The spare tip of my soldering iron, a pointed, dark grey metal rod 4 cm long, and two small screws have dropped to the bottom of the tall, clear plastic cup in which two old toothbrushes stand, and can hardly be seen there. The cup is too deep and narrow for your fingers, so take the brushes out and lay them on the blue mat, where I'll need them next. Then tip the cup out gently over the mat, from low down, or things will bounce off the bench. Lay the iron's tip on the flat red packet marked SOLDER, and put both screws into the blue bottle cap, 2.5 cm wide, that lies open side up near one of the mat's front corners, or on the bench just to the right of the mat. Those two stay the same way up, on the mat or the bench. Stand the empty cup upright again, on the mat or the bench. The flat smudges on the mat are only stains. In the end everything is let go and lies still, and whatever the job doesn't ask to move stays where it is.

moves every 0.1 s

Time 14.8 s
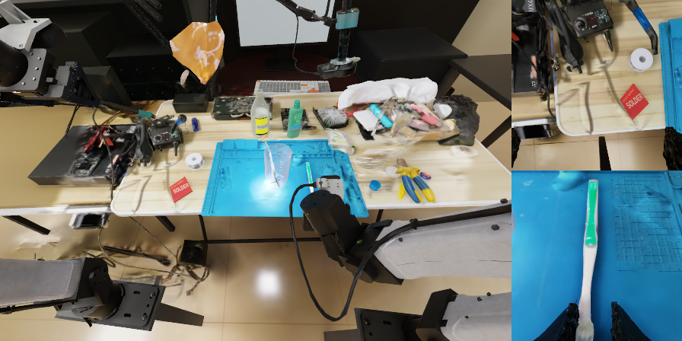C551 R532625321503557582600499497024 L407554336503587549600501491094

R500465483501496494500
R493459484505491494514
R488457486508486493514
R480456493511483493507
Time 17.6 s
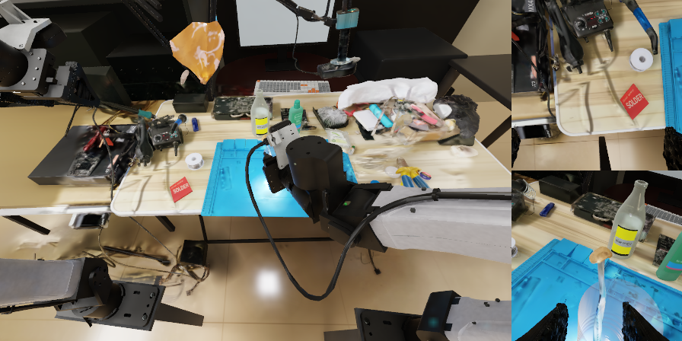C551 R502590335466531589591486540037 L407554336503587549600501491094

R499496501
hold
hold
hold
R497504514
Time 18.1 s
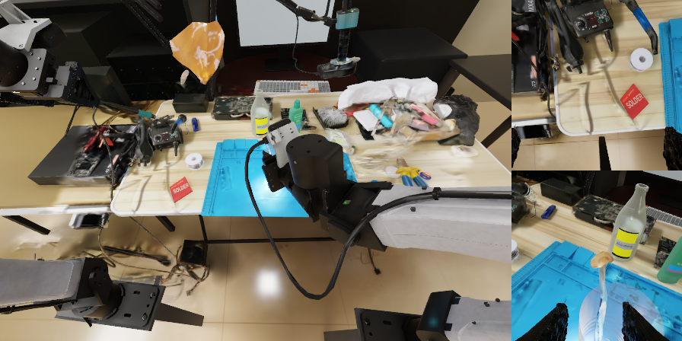C551 R501590335466531589591486540037 L407554336503587549600501491094

R493508528
R493508526
R491507522
R489503519
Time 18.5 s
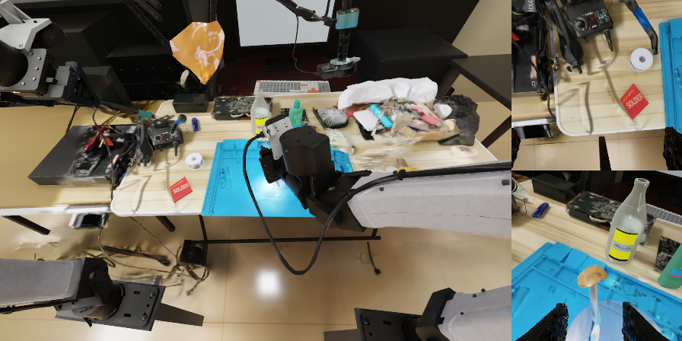C551 R500593342467532589591485539037 L407554336503587549600501491094

R490500515
R495501508
R498501501
R498500500
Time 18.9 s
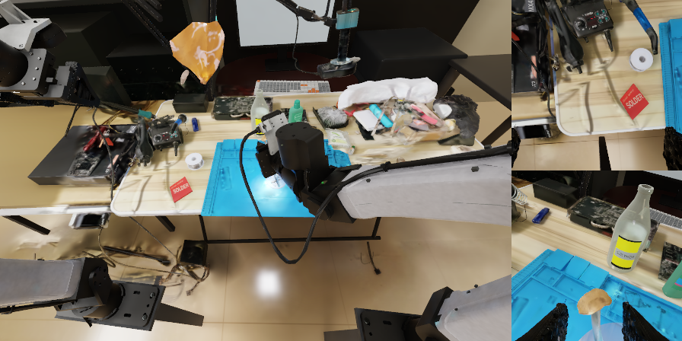C551 R498593346466530589591486539037 L407554336503587549600501491094

R499501500500499500495
R499502500500499500495
R499502500500500500492
R500502500500500500492
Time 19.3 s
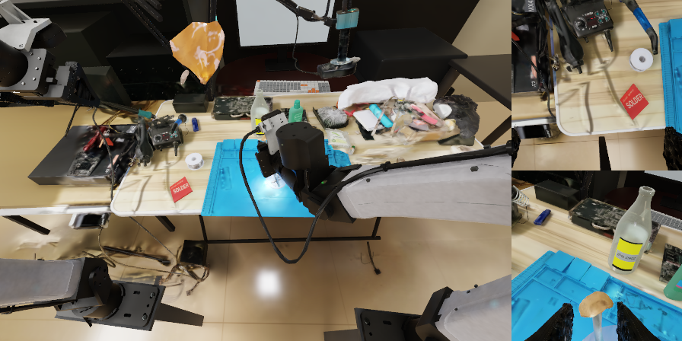C551 R498593346465530589591486540029 L407554336503587549600501491094

R500503499499500500492
R500502499499500500492
R500502499500500500492
R500502499500500500492
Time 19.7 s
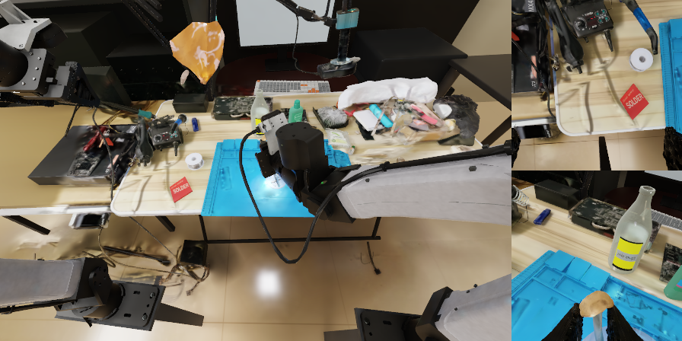C551 R498593346465530589591486540017 L407554336503587549600501491094

R500501499500500500492
R500502499499500500493
R501502499499500499495
R500502499499500499495
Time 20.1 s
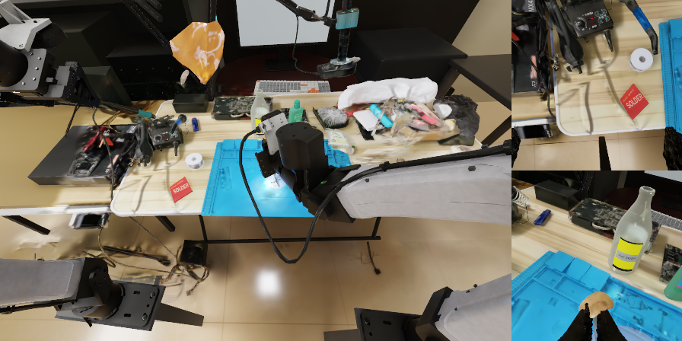C551 R498593346465530589591486540005 L407554336503587549600501491094

R500502499499500500495
R500502499
R501502499
R500502499
R501502499499500499506
R501497501496501498500
R502491502493501497500
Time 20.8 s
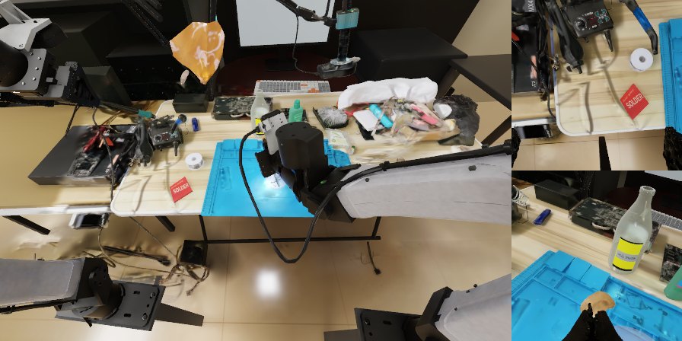C551 R498593347466531589591486540003 L407554336503587549600501491094

R502482504491502496500
R503473505491502497500
R505462506491503498500
R507457505492504499500
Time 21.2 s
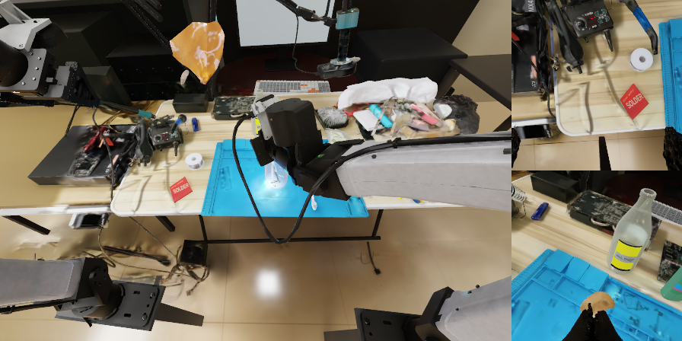C551 R496586350468539586591486540003 L407554336503587549600501491094

R507455505491504499500
R508457503491504499500
R509457503490504499500
R509458503490504498500
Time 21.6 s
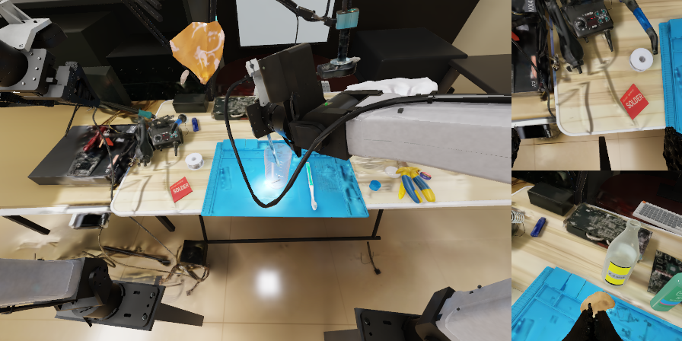C551 R496571354471543585592488538003 L407554336503587549600501491094

R506456506493503500500
R503458509495503501500
R502482506495502500500
R503502502494501498500
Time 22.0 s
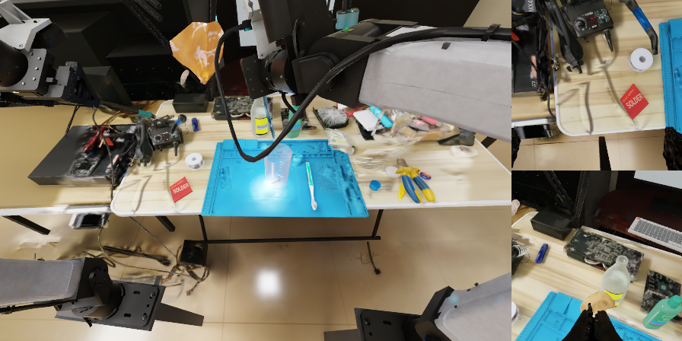C551 R495554357471542586593492536003 L407554336503587549600501491094

R505514498493501497500
R504512499495501497500
R504506500497501499500
R503503501
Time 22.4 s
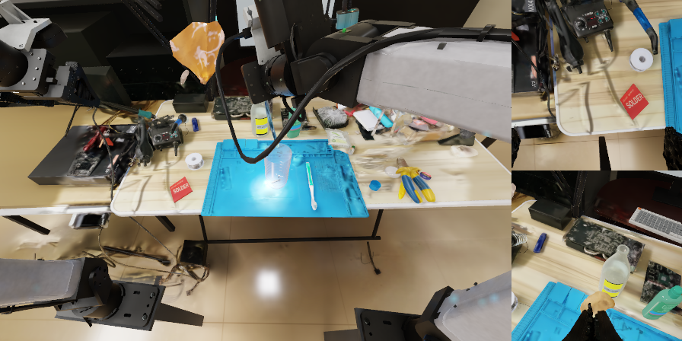C551 R496557356472545584593491536003 L407554336503587549600501491094

R503501501
hold
hold
R499498500
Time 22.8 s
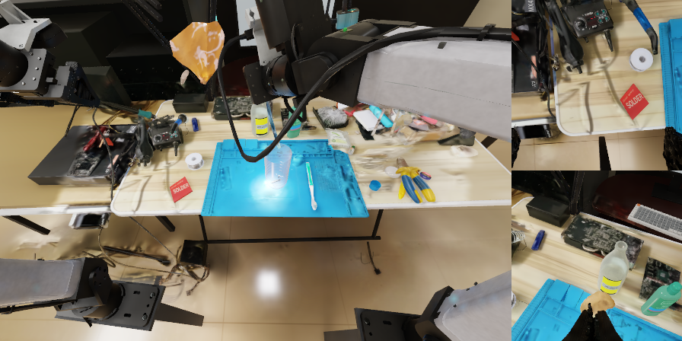C551 R497558356472547584593491535003 L407554336503587549600501491094

R499498501
hold
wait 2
R512508497492502499500
R523518493484505498500
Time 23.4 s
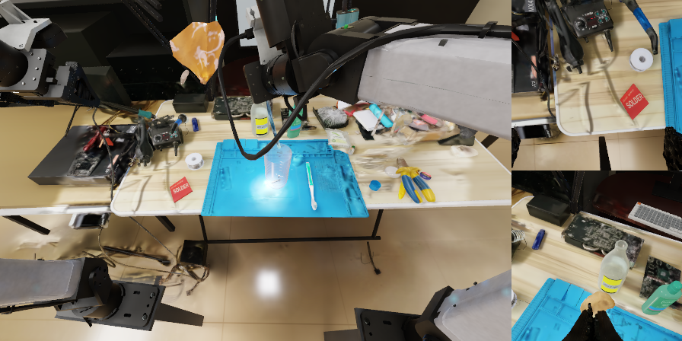C551 R498558356473549583593492535003 L407554336503587549600501491094

R535525490477507497500
R540531487473508496500
R542535485471508495500
R542537483470508495500
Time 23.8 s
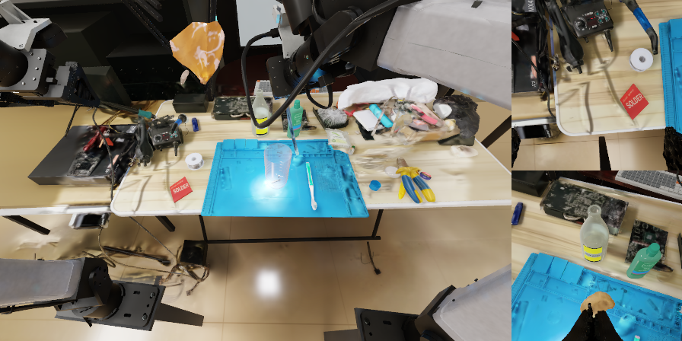C551 R510562356481566573596498527003 L407554336503587549600501491094

R540540483470508496500
R539541483470508496500
R526533484478505497500
R522536485480505498500
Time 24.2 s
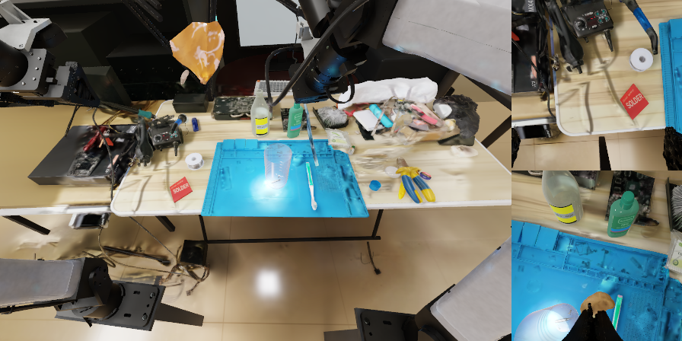C551 R521570356489580559598501518003 L407554336503587549600501491094

R521538487480505498500
R520536490482505498500
R521542491482505498500
R518543489483504498500
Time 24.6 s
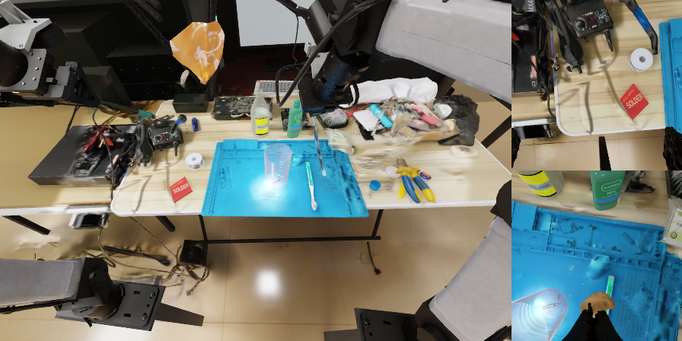C551 R527580355492589546599502512003 L407554336503587549600501491094

R517547488482504498500
R514544487484503498500
R515550484482504497500
R516552482481504497500
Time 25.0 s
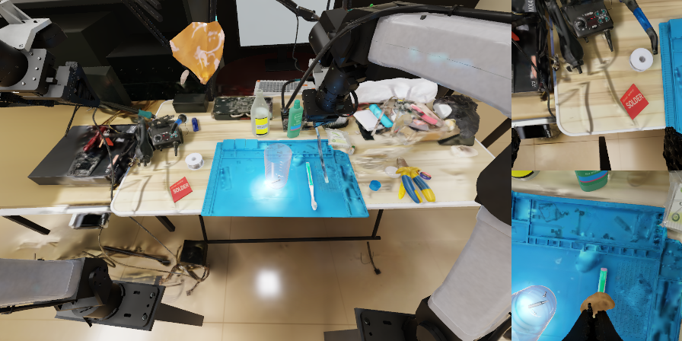C551 R531590356494593537600503507003 L407554336503587549600501491094

R518555482480505497500
R516549482481504497500
R516549483482504497500
R516549484482504497500
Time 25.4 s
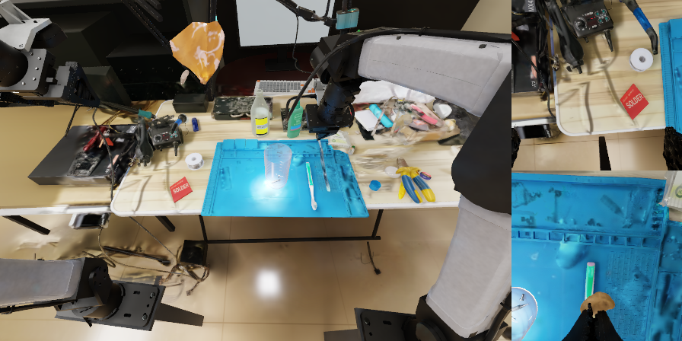C551 R536602356497597526600503502003 L407554336503587549600501491094

R518553484481504497500
R515546483483503498500
R511543484486502498500
R507537485490501499500
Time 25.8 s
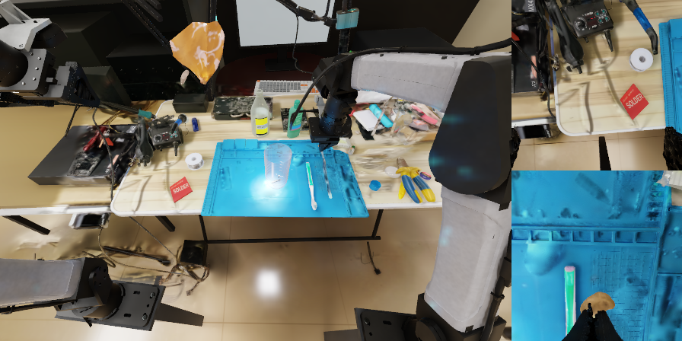C551 R540613356499599516600501498003 L407554336503587549600501491094

R505537486491501499500
R505533488493501499500
R505529488493501499500
R504526486494500499500
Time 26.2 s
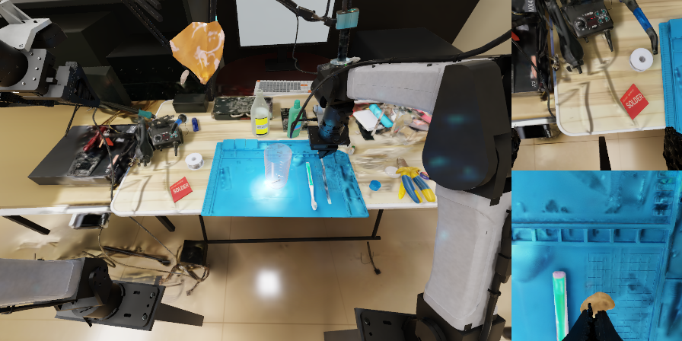C551 R541619355500599513600501497003 L407554336503587549600501491094

R503524486494500499500
R503525484493500498500
R503523485493500498500
R503523484493500498500
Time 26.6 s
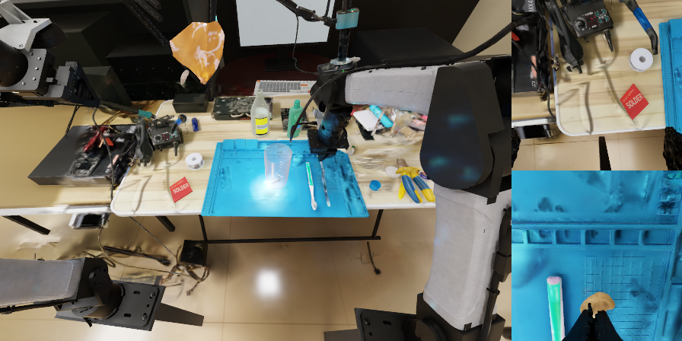C551 R541623355500599512600501496003 L407554336503587549600501491094

R503524483493500498500
R504523483493500498500
R503520484493500498500
R503517485494500499500
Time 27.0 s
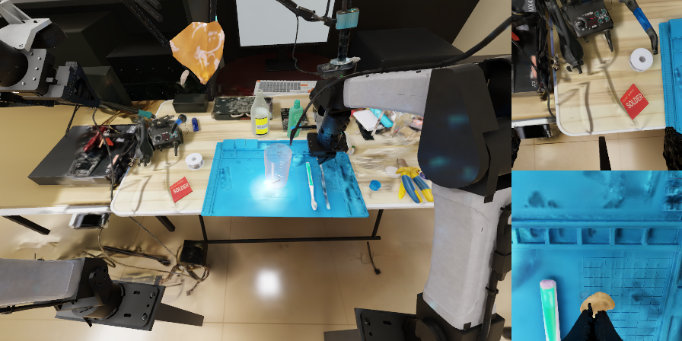C551 R541625354500599511600500496003 L407554336503587549600501491094

R503515485494500499521
R503514485494499499521
R503513485494499499513
R503513484494499498500
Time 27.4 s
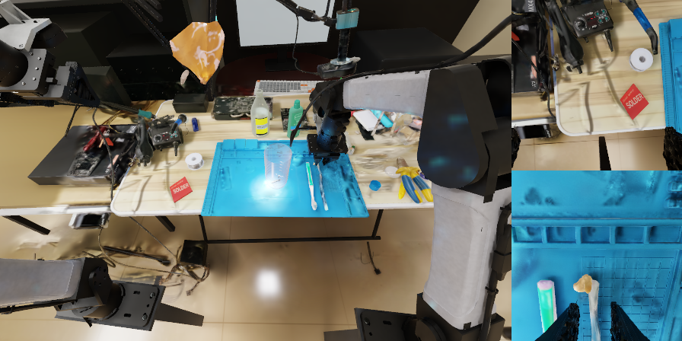C551 R541626353500600509600500496023 L407554336503587549600501491094

R503511486495500499500
R502507491496500499500
R501503496
R500501498
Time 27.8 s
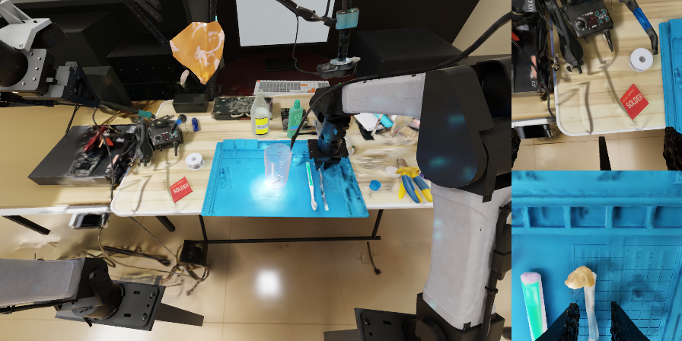C551 R542629351501600506600499496023 L407554336503587549600501491094

hold
hold
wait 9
R501484497 L511504502505498500500
R501469494498499499500 L521509505510496499500
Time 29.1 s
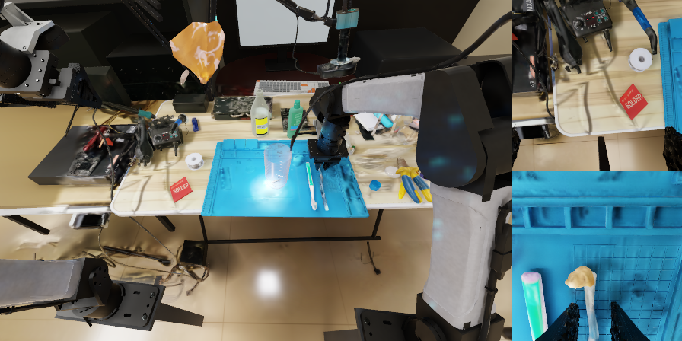C551 R542629351501600506600499496023 L408555336504587549600501491094

R502466493 L523508505512495499500
R508458491502500499500 L524502507517493499500
R515455487505500499500 L525500509520491499500
R517452486507500500500 L525503508518491498500
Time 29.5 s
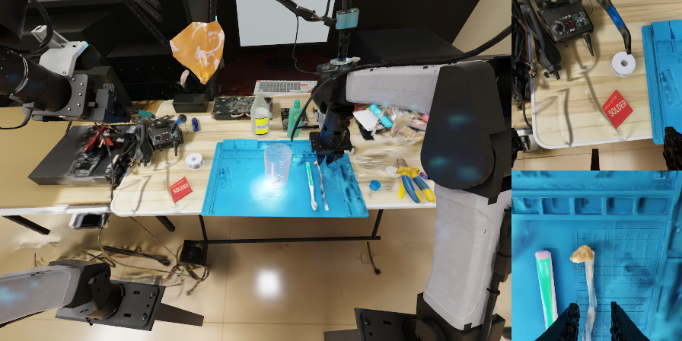C551 R542620350501600505600499496023 L421563334505583556599501489094

R523449483509500500500 L525502509519491497500
R527453478508499499500 L525501511520490497500
R528459474507499498500 L527502509519491497500
R528460473507499497500 L529501509520491496500
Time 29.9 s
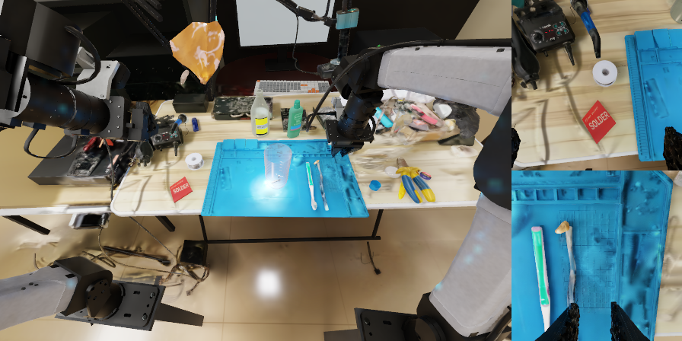C551 R549607346500599513600501494023 L432569333505576565599502489094

R528460473507499497500 L529500510521490495500
R529460474508499497500 L530501509521490494500
R530461474508499497500 L530500509521490493500
R530462473508499496500 L530499508520491492500
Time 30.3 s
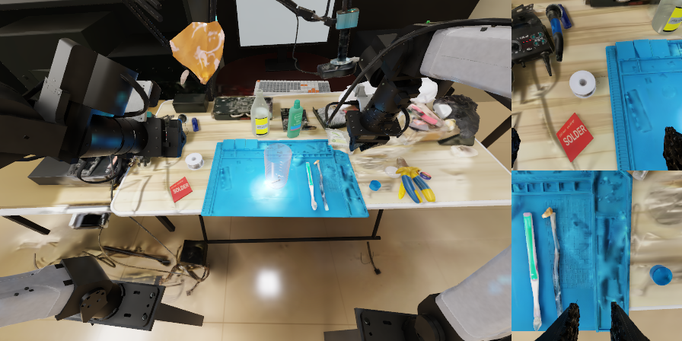C551 R555597341500598519600501493023 L443575332506568573599503489094

R528463473507499496500 L531499507520492492500
R521473478506498497500 L522495508517492493500
R522473478506499497500 L523499508515492494500
R523472477506499497500 L526503507515493494500
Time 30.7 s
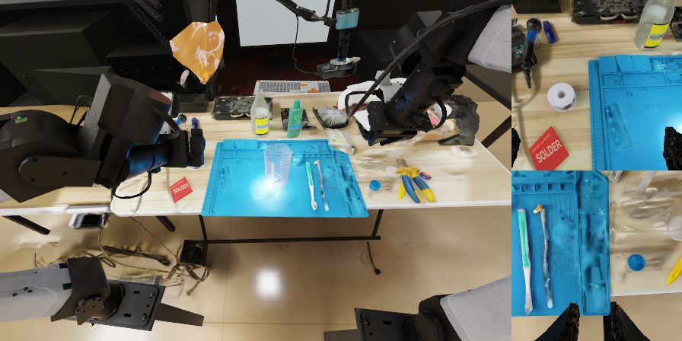C551 R563587335501597525600501493023 L454579332508557581599500490094

R525467474507499497500 L533509503515495495500
R519472478506498498500 L523505503512494495500
R518469478507498498500 L522502504513494494500
R519467479508498498500 L525501504514494494500
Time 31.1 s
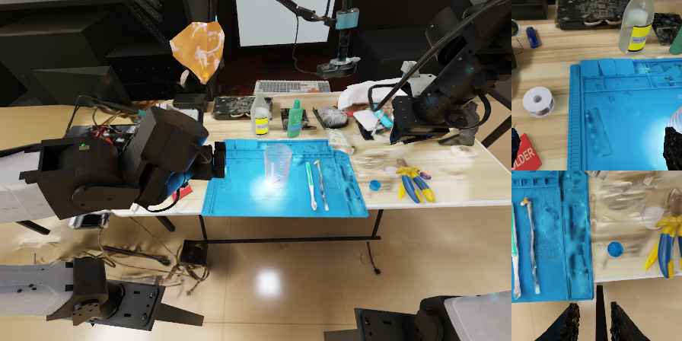C551 R569581329503596528600499491023 L464584331510550586599500489094

R521461478510498499500 L530508501514495495500
R521453478513498499500 L531511501513495496500
R520450477514497499500 L529508502514494495500
R518453478513496500500 L527505502514494494500
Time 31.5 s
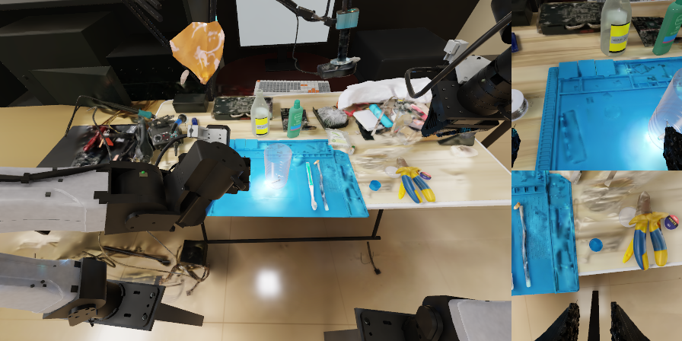C551 R578570323504594535599500489023 L475591329511543590599502487094

R520456480513498499500 L527505501514495494500
R521457482513500498500 L527506500514495494500
R520459484513501497500 L525506500513495494500
R511468489511499497500 L527508499514495495500
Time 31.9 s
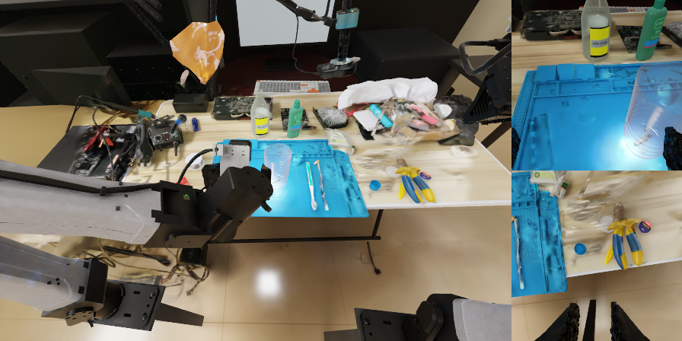C551 R585561319506591542599500485023 L484596328512536593599500487094

R502479492508497498500 L530509499514495497500
R496486495506496498500 L523504500512496497500
R496488496506497498500 L523500500512496497500
R498487497506498498500 L523492501512496494500
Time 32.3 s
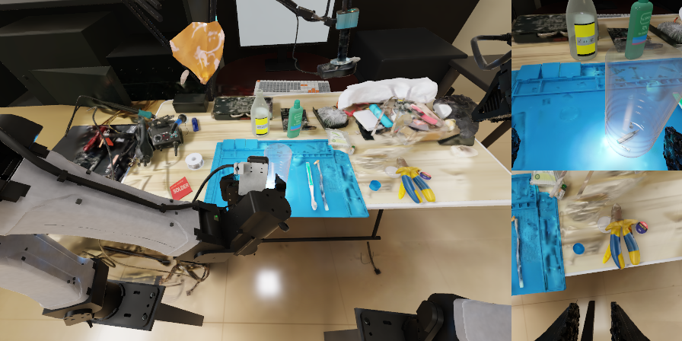C551 R586558318506590543599500486023 L493603327512527596599502487094

R498487498507498498500 L525495500512496495500
R498488498506499498500 L521498499510497497500
R499491499505499499500 L516497500508496498500
R501495502503500499500 L512496500506496498500
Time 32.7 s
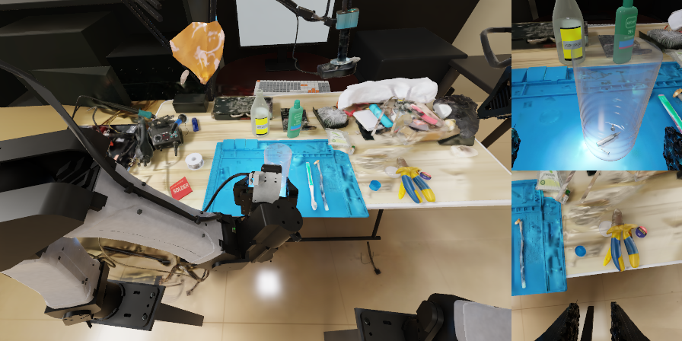C551 R585555316506588547599500487023 L499606327513520597599502486094

R502499504 L510496500505496498500
R502500505 L508499500505497499500
R502500504 L507501499504497500500
R502500504 L507501499504497501500
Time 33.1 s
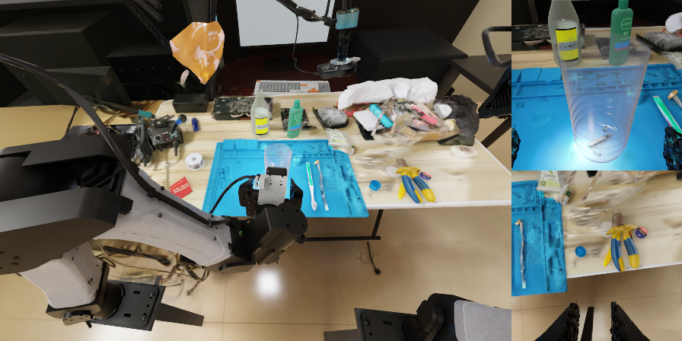C551 R585555316506588547599500487023 L502607327513518597599502487094

R502500504 L508500499504498500500
R502501503 L506499499503498500500
R501501502 L503499500503497500500
R501501502 L502497500503497500500
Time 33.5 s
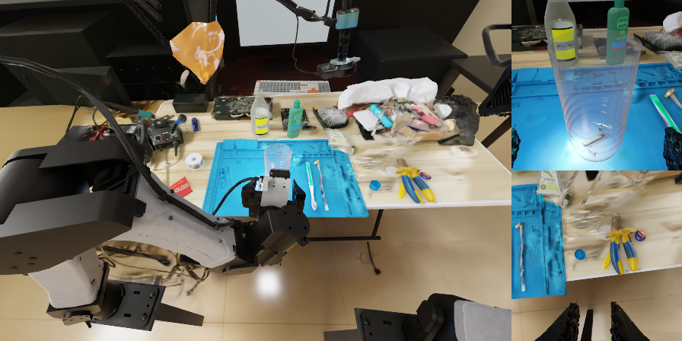C551 R586555317507587549599499487023 L503608326513517598599502486094

R501502501 L502496500502497500500
R501502501 L501497499502497500500
R501502501 L501497499502497500500
R501502500
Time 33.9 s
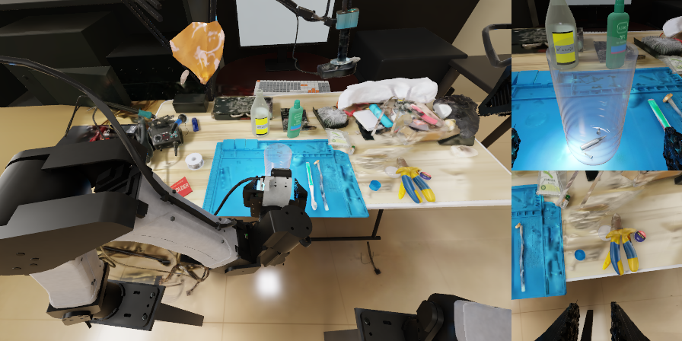C551 R586555317507587549599499487023 L504607326512516598599501488094

hold
hold
hold
hold
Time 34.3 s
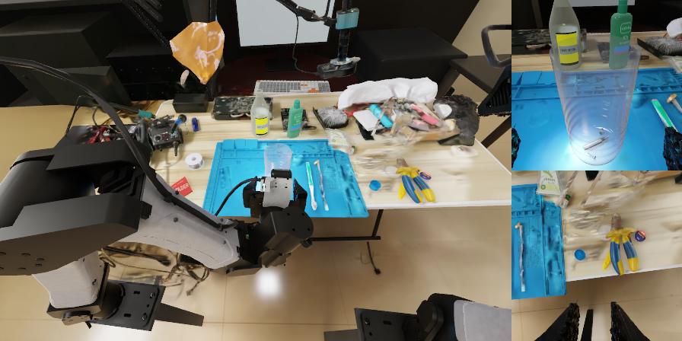C551 R586555317507587548599499487023 L503607326510515598599502489094

hold
hold
L504505513
L507510526500502499500
L509511534
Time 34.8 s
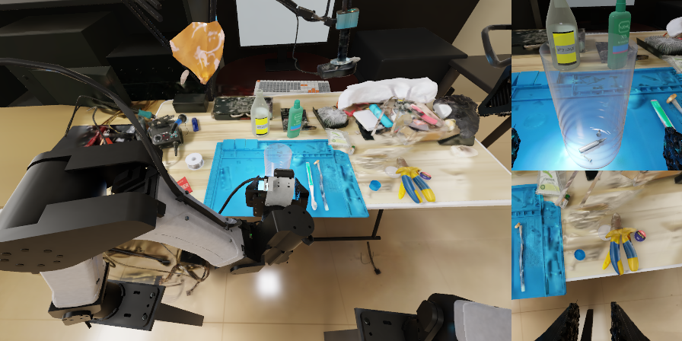C551 R586555317507587548599499487023 L505608328510515598599503489094

L507508540499503499500
L507503539499503498500
L507501537500503498500
L506502525500504499500
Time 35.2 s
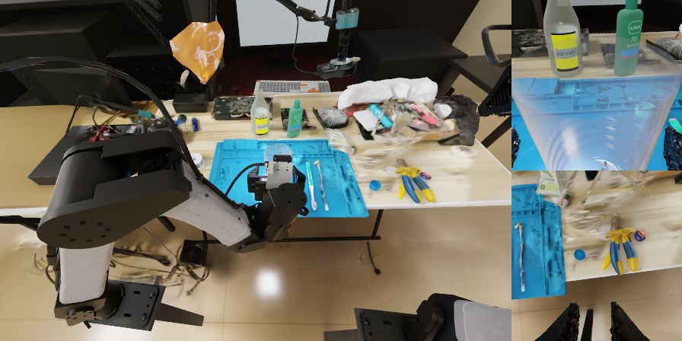C551 R586555317507587548599499487023 L505611341507515599600503492094

L505503513499504499500
L505501505499504499500
L505499503499504498500
L505499503499504498495
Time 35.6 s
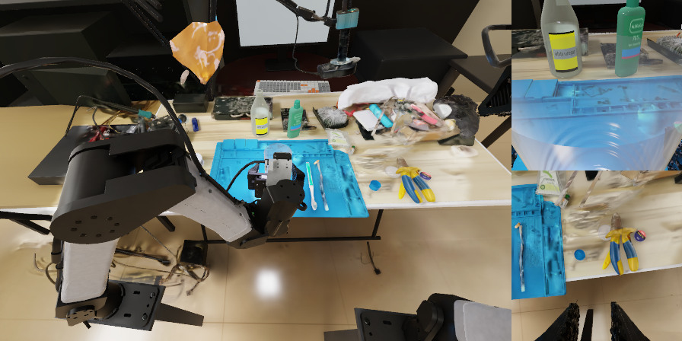C551 R586555317507587548599499487023 L505612343508515598600504491093

L504499503499503498495
L503499503500502498492
L501498503500501499492
L500498503500501499492
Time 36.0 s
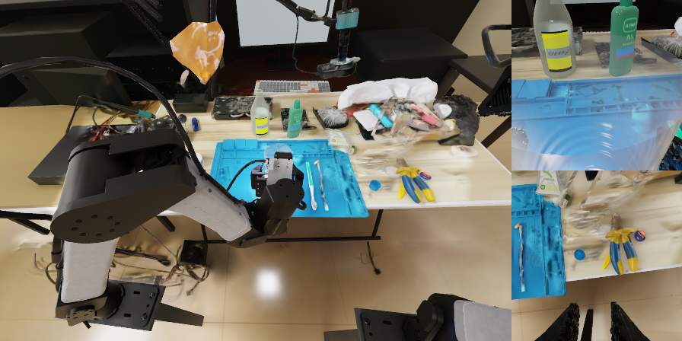C551 R586555317507587548599499487023 L506612343511516598599503488082

L500499502500500500492
L499499500500500500492
L500498500500500500492
L500499499500500500492
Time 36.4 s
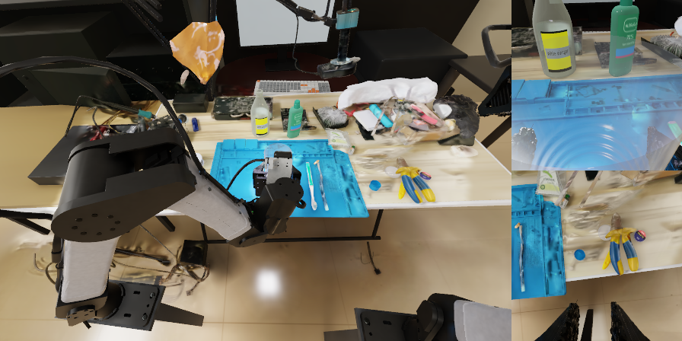C551 R586555317507587548599499487023 L506612344511516598599503488071

L500499499500500500492
L500499499500500500492
L500499499500500500492
L499499500500500500495
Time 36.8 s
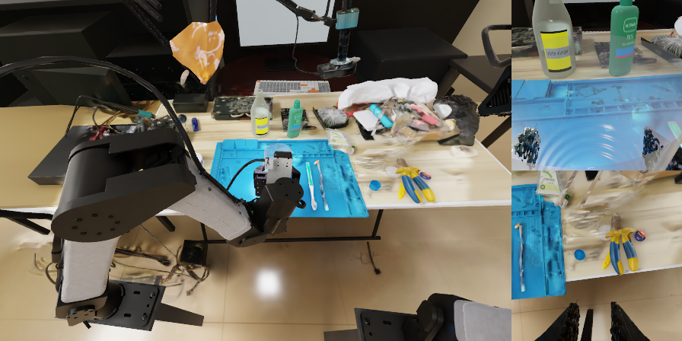C551 R586555317507587548599499487023 L506612344511516598599503488068

L499499500500500500495
L500475499500500500506
L500451499
L500452500
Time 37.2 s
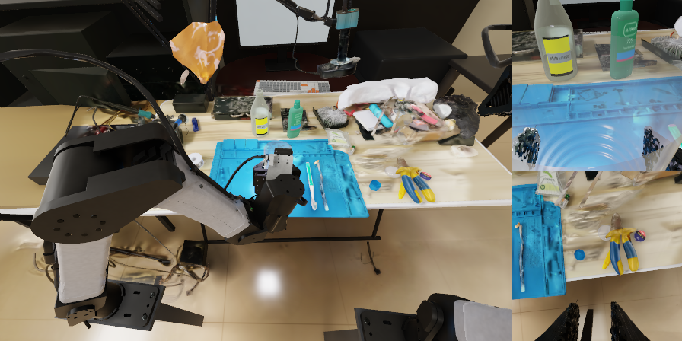C551 R586555317507587548599499487023 L506606343511516598599503488068

L501462500
L500486500
L498504499499500504500
L498504499499499503500
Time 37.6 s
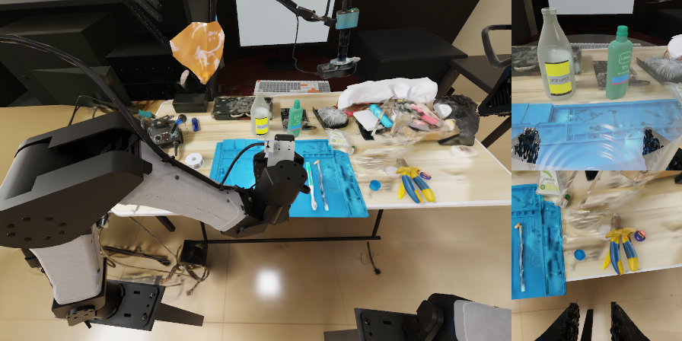C551 R586555317507587548599499487023 L507599344512515598599501488068

L498503499
L498502499
L498501499
hold
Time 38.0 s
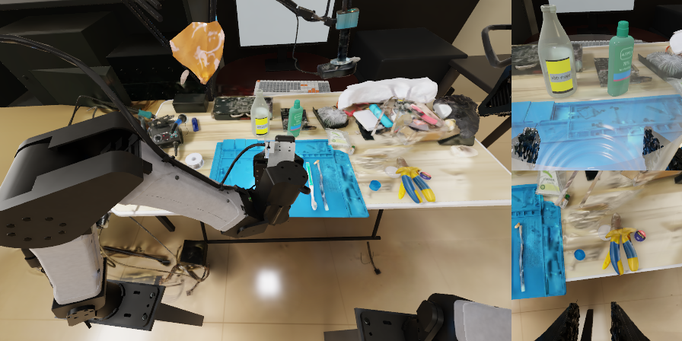C551 R586555317507587548599499487023 L507600344511516598599503488068

hold
hold
hold
hold
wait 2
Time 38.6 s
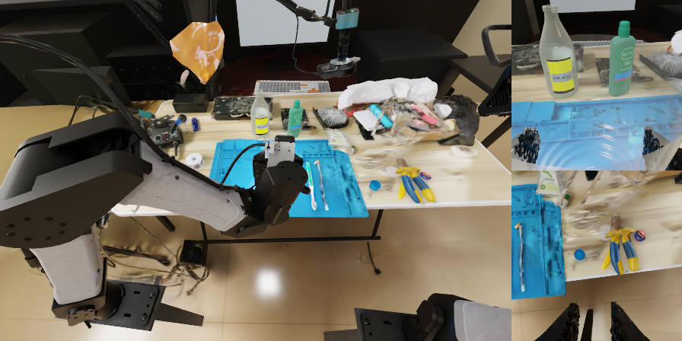C551 R586555317507587548599499487023 L506600344511516598599503489068

hold
hold
hold
L498503497496500499500
L496506494493499499500
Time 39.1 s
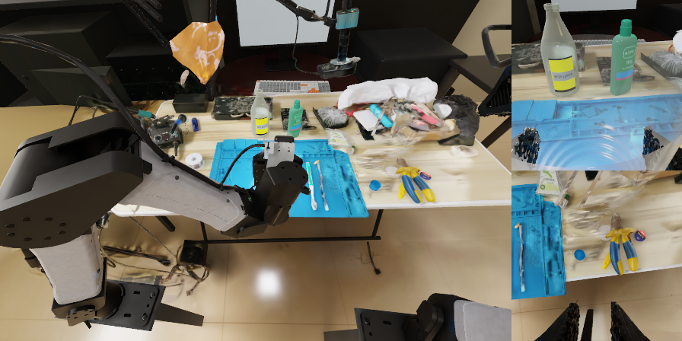C551 R586555317507587548599499487023 L506601344510517598599503489068

L494507491490498498500
L494505489489498497500
L496503487488498496500
L498503486487498495500
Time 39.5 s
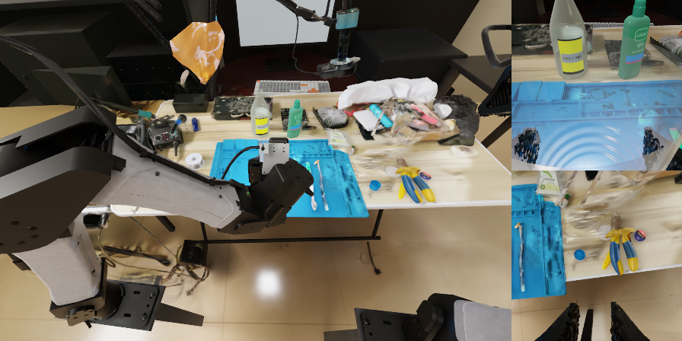C551 R586555317507587548599500487023 L503603341506527596600501493068

L498504485485498495500
L497506484484498495500
L495507481482498495500
L494508479481498495500
